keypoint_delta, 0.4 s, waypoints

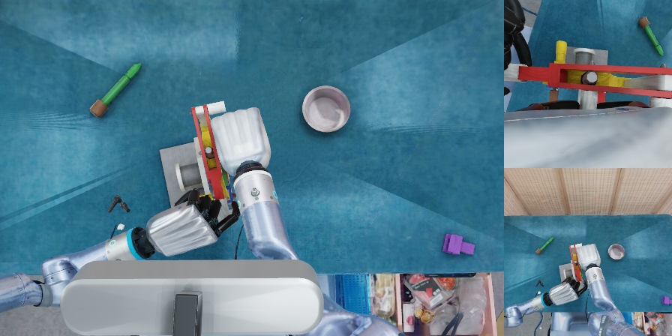R -42 835 173, -36 93 -1, -30 -10 95, 18, tips -14 95 110, -33 108 140, -35 76 91, -47 74 74, -61 70 60. L -51 866 78, 63 68 38, 75 -66 -6, 39, tips 10 92 123, 30 121 148, 31 83 91, 43 84 73, 56 79 58. Camera 1152, 0 99 16, 100 0 0

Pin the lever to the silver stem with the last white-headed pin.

R499500499507503477492497524t497497508i499509503 L500500500505495500495504501t500500500i500500500
